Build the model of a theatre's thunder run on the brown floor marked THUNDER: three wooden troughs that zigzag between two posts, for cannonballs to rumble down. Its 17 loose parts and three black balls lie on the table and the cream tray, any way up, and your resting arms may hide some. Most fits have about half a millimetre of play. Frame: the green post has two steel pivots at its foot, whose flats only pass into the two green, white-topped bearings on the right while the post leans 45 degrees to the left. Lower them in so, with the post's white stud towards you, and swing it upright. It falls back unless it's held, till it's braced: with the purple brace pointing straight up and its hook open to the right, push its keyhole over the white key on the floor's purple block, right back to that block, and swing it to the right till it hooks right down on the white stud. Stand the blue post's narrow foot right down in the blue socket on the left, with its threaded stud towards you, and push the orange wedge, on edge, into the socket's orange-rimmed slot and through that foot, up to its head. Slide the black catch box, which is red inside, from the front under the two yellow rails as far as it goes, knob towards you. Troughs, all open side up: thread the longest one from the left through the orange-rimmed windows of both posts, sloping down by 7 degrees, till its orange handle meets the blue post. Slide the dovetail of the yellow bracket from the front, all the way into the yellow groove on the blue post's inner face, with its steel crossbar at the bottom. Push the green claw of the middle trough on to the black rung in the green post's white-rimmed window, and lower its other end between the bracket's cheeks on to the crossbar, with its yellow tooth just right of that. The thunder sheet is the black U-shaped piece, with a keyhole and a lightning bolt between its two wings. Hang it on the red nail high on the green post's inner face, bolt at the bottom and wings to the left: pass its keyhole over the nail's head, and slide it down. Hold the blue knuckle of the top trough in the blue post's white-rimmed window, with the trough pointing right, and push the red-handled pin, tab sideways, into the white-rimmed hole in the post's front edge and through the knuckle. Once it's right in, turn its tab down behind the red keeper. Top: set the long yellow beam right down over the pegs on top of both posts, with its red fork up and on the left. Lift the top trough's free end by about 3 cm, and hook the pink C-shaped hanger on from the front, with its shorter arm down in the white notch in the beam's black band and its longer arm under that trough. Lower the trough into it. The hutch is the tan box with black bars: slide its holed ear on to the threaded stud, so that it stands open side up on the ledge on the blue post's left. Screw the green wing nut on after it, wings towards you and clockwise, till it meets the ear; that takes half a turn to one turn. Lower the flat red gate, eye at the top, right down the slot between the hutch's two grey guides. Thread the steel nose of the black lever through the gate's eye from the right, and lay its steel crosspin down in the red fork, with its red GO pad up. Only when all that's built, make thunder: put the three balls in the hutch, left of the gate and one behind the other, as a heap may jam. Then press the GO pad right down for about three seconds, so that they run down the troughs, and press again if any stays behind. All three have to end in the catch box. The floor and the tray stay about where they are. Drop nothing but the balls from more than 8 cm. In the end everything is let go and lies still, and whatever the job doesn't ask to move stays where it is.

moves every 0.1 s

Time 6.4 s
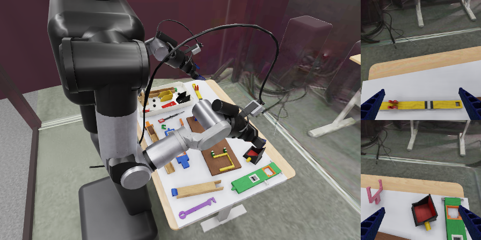C546 R574655383572556540549499413104e466623329 L531658488579558520523503403103e416624451

R498498500499500502500 L499498499499500502500
R497496500498501504500 L498496498499499504500
R495490501496502508500e524498493 L497488498498498508500
R492486502495502511500e536496491 L495484495495498511500e516496532
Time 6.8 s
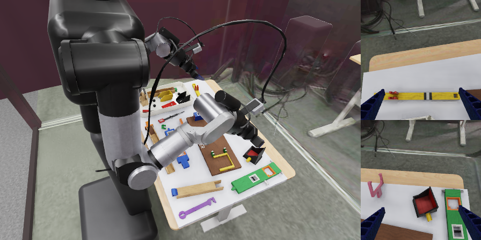C546 R571654383567565536547500412104e471622329 L528657487572567520525501403103e420624453

R491481504493500513500 L496478494495498513500e523493543
R489481505493501515500 L494479494496499516500
R491479504493502515500 L496477491495498515500
R490480503492502515500e555482508 L494477494494497515500e543485531
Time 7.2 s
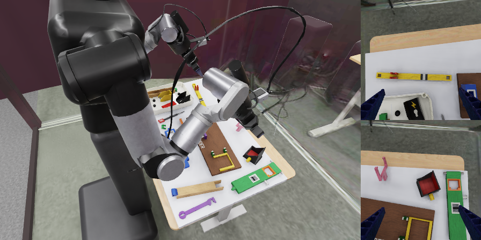C546 R566647384550582527545501411104e490618332 L524649484554583516529500404103e433619468

R490481502492503515500e561473497 L494477494494498516500e542479534
R490482501491502515500 L493479496495498517500
R490482502492501516500 L494479493495498516500
R492483496489501515500e560433485 L489481501498498518500e526431562
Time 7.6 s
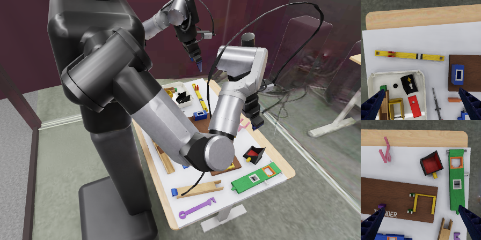C546 R560640385529594516542503409104e516599325 L521641480531595509533498406103e446602490

R490483500490502515500e546440501 L491481497496498517500
R491482500491502515500 L492480498496498517500
R491484500492503514500 L493482496495498516500e525452514
R492485500493503513500e519461514 L494483499496497514500
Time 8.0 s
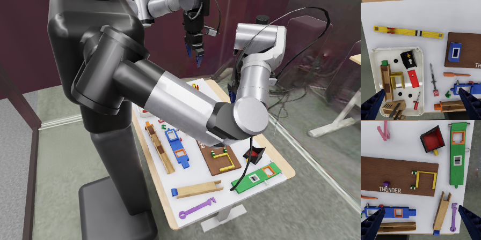C546 R555634385507600504539501408104e530581328 L517634478508600501536499407103e457581500

R495490499494502509500 L496489500498497509500
R499493499496502505500 L498492500499498506500
R498498500498501503500 L498496500500500503500e504487502
Re502493500 L500498501e501492502
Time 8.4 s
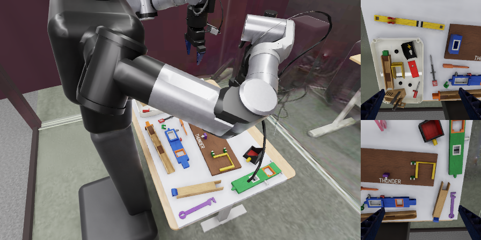C546 R554631385500600500538500407104e533574330 L516631478500600500537500407103e461575500

Re501495498
hold
hold
hold
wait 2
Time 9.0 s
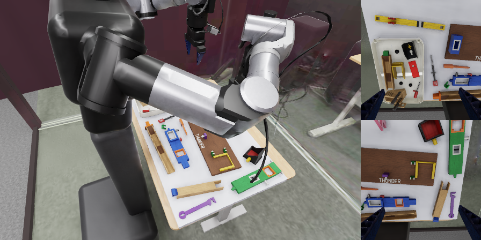C546 R554631385500600499537499407104e533573330 L516631478500600500537500407103e461574501

R501504502501499499460
R503509504502499498460
R506521508503498494460
R509530512504498492460e498501491
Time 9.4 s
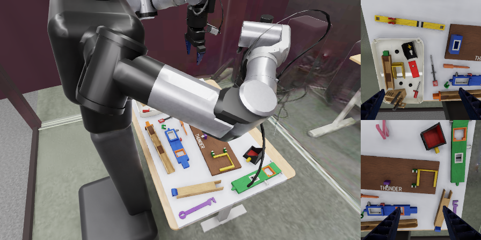C546 R556637388506600504538501408053e532575329 L516631478501600500537500407103e461574501

R503522508503498496463e500494493
R506520505502498494478
R510526512504498491492
R506530512504498493500
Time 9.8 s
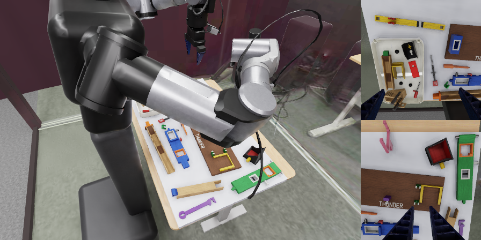C546 R560647392517598509540501409023e531576327 L516631478501600500537500407103e461574501

R506529513504498493500
R508530515505498492500
R506529514504497493500
R506529515503498493500
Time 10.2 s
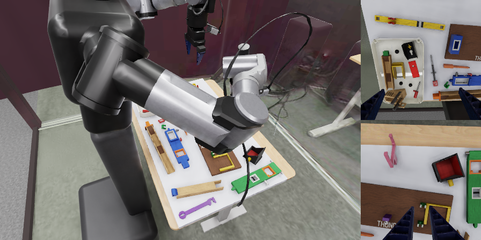C546 R565658398528595516543502410023e529583328 L516631478501600500537500407103e461574501

R507530518504498492500
R505528516504498493500
R504528516503499493500
R505529520503499493500
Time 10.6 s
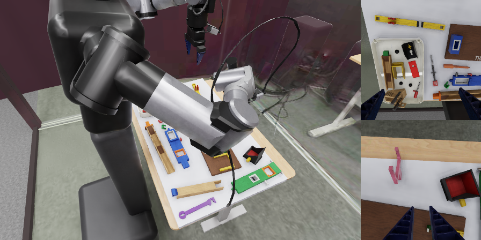C546 R568669406539590522546502411023e526590331 L516631478501600500537500407103e461574501

R503527519503499494500
R504526518503499494500
R503527520503499494500
R501525519502499495500
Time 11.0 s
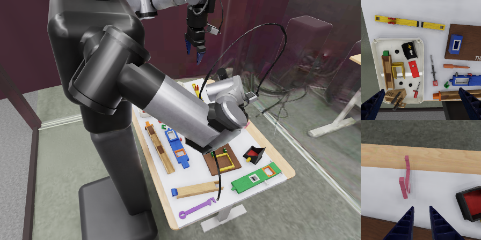C546 R570678415546584527547502412023e522596338 L516631478501600500537500407103e461574501

R500516510501499497500
R500512508501500498500
R501512509501500497500
R499513511
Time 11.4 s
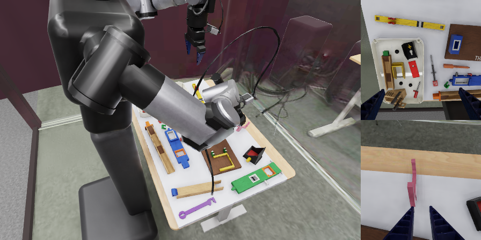C546 R571683419550582529548501412023e520599342 L516631478501600500537500407103e461574501

R500511508500500498500
R501508507e492508507
R500506506501499498500
R500504502
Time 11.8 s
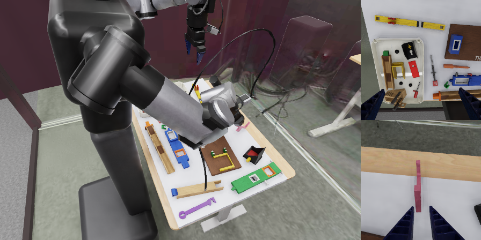C546 R571686422552580529549501413023e517602345 L516631478501600500537500407103e461574501

R500504502
R499504504
R500504505500500499500
R501504505
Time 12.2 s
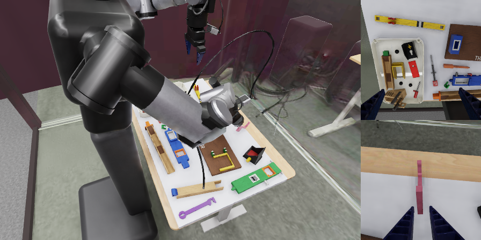C546 R571688423552580529548501413023e517603347 L516631478501600500537500407103e461574501

R500503504
hold
hold
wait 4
R504506503501500499500
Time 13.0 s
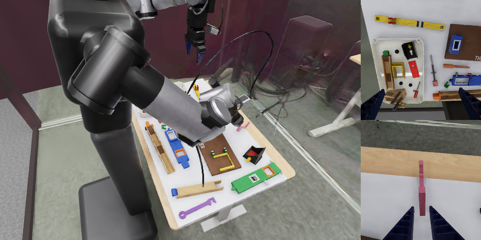C546 R572689424553579530549501413023e516603349 L516631478501600500537500407103e461574501

R507511505
R507513502
R507510501
R506508501
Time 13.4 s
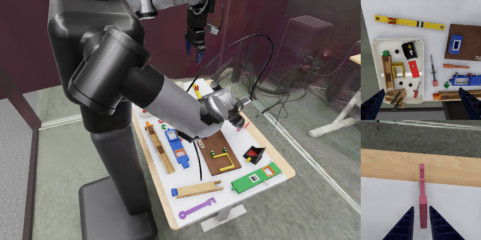C546 R574693426553579530549501413023e515603353 L516631478501600500537500407103e461574501

R504506502
R504506501
R503506501
R504506501
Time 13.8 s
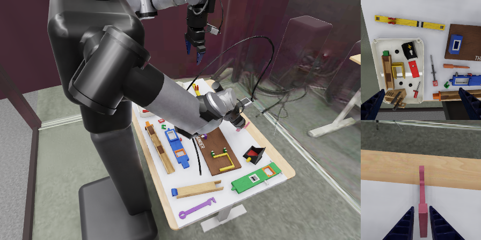C546 R576695426553579530549501413023e514603356 L516631478501600500537500407103e461574501

R503506502
R502503500
hold
hold
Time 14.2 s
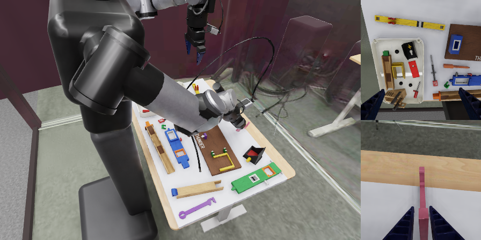C546 R577696427553579530548501413023e514603358 L516631478501600500537500407103e461574501

hold
R500500500500500500477
R500500500500500500477
R500500500500500500488
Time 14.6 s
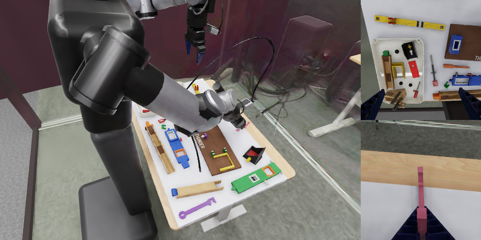C546 R577696427553579530548501413008e514603358 L516631478501600500537500407103e461574501

R500500500500500500493
R500500500500500500493
R500500500500500500493
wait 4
R500497500 L498502495497500500460
R500493500 L496504490495501499460
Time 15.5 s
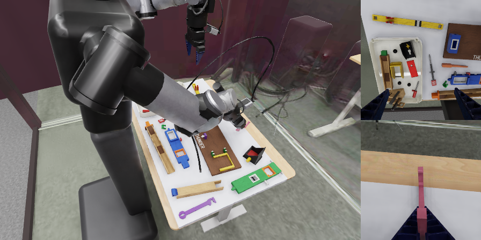C546 R577696427553579530549500413008e514603357 L516631476501600498537498407082e460574501

R499486500 L492508479491502496460
R499481501 L489510470488503495463e477498512
R499486502 L490508479492502497475e483490512
R494487503503500503493 L490508481493503497489
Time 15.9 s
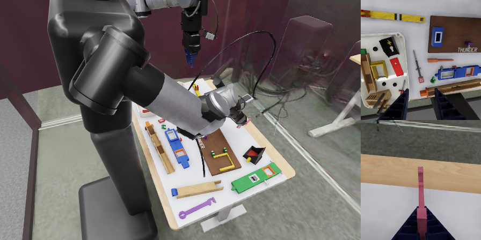C546 R576690427553579531549501413008e516602353 L512634467506599485533483407036e453574505

R491485504504501505493 L490509471489504495500
R492485503504501504493 L488510472489503495500
R485487506506501506493 L488510473489503495500
R480488505508503510493 L487510469488503494500e477510503
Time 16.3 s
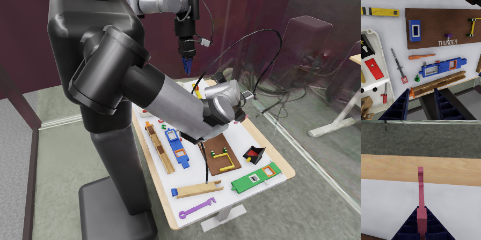C546 R571684428546581535547511412008e518601348 L508638455513594468527466410036e445578506

R481490505507503509493 L488510472489503495500
R482489503507502509493 L488509473489503495500
R477488503508502511493 L488510469488503494500
R482488502507503510493 L488510472490503495500
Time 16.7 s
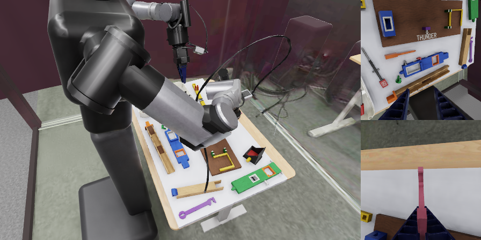C546 R563680430536583543541527413008e519600341 L504642443519586453519450416036e436583506

R480488501507503510493 L488509472490503495500
R479487499508503512493 L488509468488503493500
R481489498507503511493 L489509472489502494500
R479486497507503511493 L489510472489502495500
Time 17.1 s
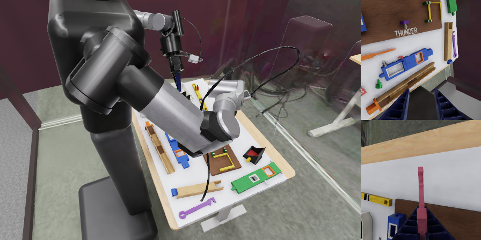C546 R554675430525583550533541415008e519600335 L500645432524576440511436424036e428589504

R472484496508503514493 L489510469488502493500
R481488496505502510493 L490508477492501496500
R480489495505502510493 L492505486495501498500
R473485493506503514493e491504481 L496503489495501497500
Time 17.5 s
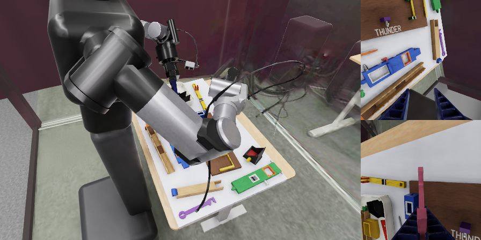C546 R544670428512582556522553418008e517600328 L497647424527568431504428431036e422594501

R481489494504503510493e492505486 L496503491496500499500
R480489494504503510493 L498502497
R472487491505503514493 L500501499
R478490491504502511493
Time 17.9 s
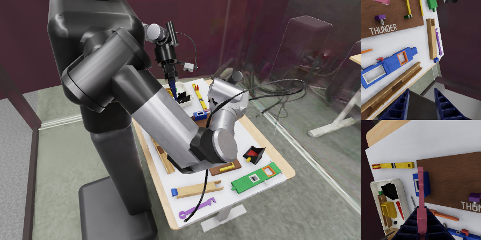C546 R534665425501579561509561421008e514601322 L496648422527566430504427432036e421595501

R478490491504502511493
R471489490504502513493
R475491490503502511493
R474491490503502511493
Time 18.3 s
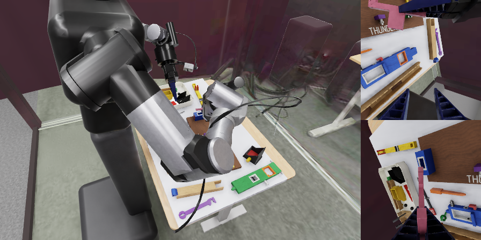C546 R524661422489575565497565424008e511601315 L496648422527566430504426432036e421595500

R470491488503502513493
R471492489502502512493
R476494491501502510493
R480495492501501508493e487505491
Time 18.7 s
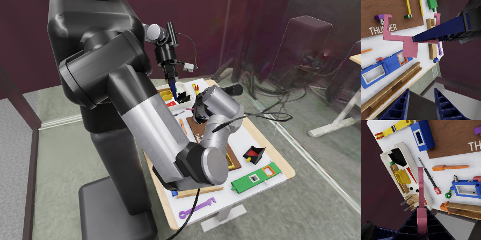C546 R513658418479571568485566426008e507601310 L496648422527566430504426432036e421595500

R483496493501501507493e488505493
R486496496502501506493
R490497496501501504493
R493498497500501503493
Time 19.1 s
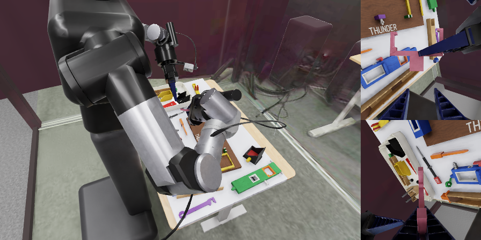C546 R507657416475568569480566427008e504603308 L496648422527566430504426432036e421595500

R494498498
R494499498501500503493
R494499497501500503493
R495500497500501502493
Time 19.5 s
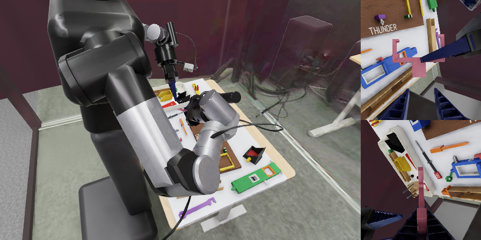C546 R504656415472567569477566428008e503603307 L496648422527566430504426432036e421595500

R495499498500501502493
R497499499
hold
hold
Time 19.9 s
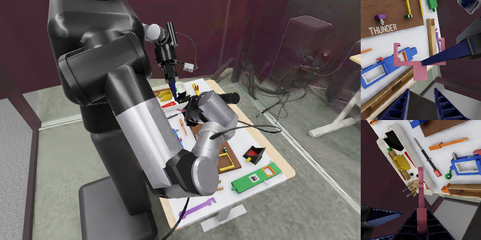C546 R503656414472566569476565428008e502603306 L496648422527566430504426432036e421595500

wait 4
L501506495
L502511490
L502510489500499501500
L503507492
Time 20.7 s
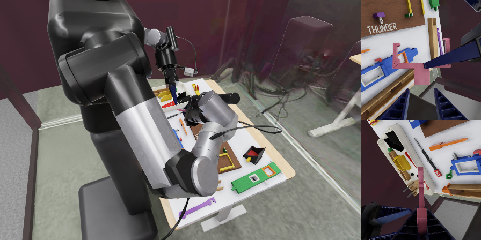C546 R503656414472566570476565428008e502603306 L496652419528566430505427432036e422598498

L504505494
L503505495
L503504495
L503504495
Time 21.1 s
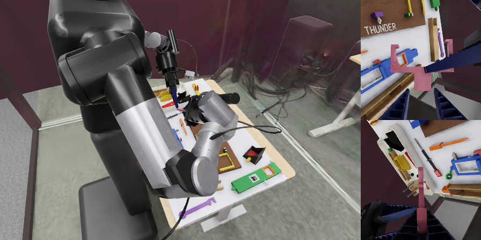C546 R503656414472566570476565428008e502603306 L497654416528566430505427432036e423600497

L504503495
L503503496
L502501498
hold
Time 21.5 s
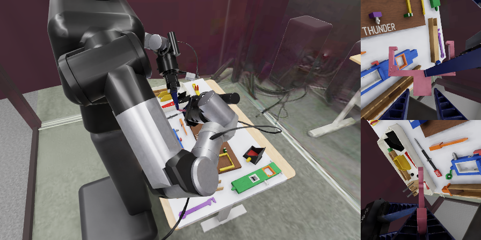C546 R503656414472566570476565428008e502603306 L498655415528566430505427432036e424601496

hold
hold
L501499500500500499464
L500500500500500500464
L500500500501500500477
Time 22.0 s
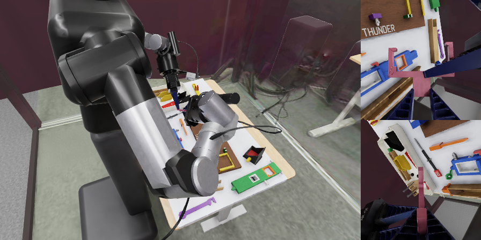C546 R503656414472566570476565428008e502603306 L498655415528566430505427432023e424601496

L499500500501500500477
L499500500500501500477
hold
hold
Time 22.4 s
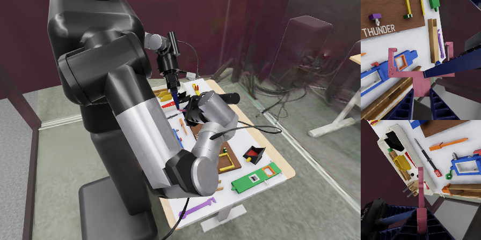C546 R503656414472566570476565428008e502603306 L498655415528566430505427432023e424601496

hold
hold
R500500500500500500514
R500500500500500500509
R500500500500500500507
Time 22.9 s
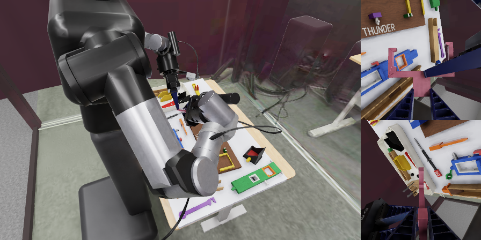C546 R503656414472566570476565428017e502603306 L498655415527566430505427432023e424601496

hold
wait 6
R502496496
R504492491
R507488486
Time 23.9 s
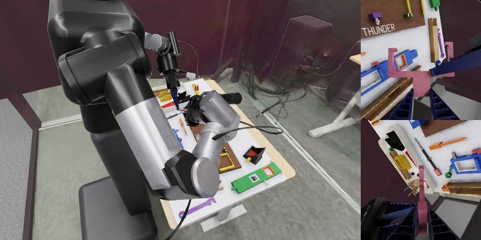C546 R504654412472566570475565428017e502601304 L498655415527566430505427432023e424601496

R507485484
R507486486 L503503504502499499490
R505489488 L506506509503498499490
R503495493 L511512517506498499490
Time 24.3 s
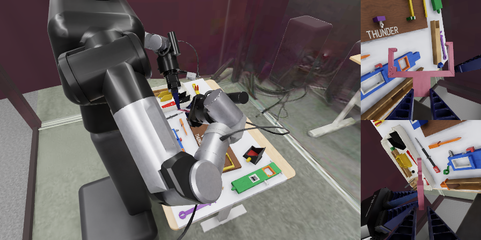C546 R506649407472566570476565428017e502597300 L500657417529568433505429430023e425601496

R501499497 L517518525510497498490
L512513518507497499490
L511512517506498499490
L515517523509497498490
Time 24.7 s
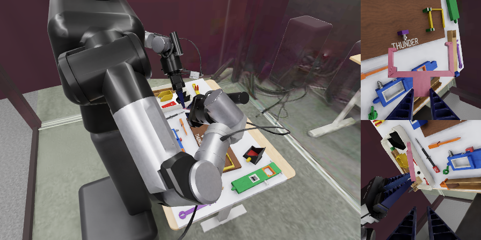C546 R506649407472566570476565428017e502597299 L506663426534574442506437422023e427601496

L517518524510497498490
L516517522509497498490
L518518524510497498490
L516517523509497499490
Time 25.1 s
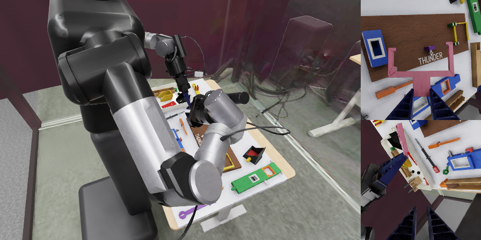C546 R506649407472566570476565428017e502597299 L513670436539580455508448415023e429601495

L516517523509497499490
L517519525510497498490
L516518523509497498490e507508492
L517517523509497499490
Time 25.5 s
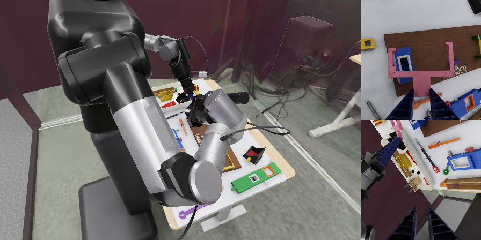C546 R506649407472566570476565428017e502597299 L520677446543584468510460409023e433603493

L517518525510497499490
L517517524509497499490
L516518523509497499490
L518518525510497499490
